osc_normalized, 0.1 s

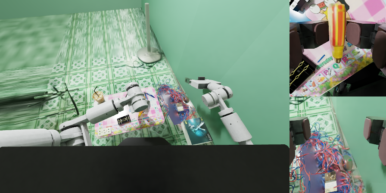R 715 -426 141, 74 0 -68, -2 -100 -2, 101. L 457 22 60, 16 -7 -98, -43 -90 -1, 24. Base. Camera 64 -1 958, 51 0 -86, -1 -100 0

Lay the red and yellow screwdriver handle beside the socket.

[0.000, 0.000, 0.000, 0.000, 0.000, 0.000, -1.00, -0.020, -0.046, -0.050, -0.005, -0.007, -0.025, 0.55, 0.000, 0.000, 0.000]
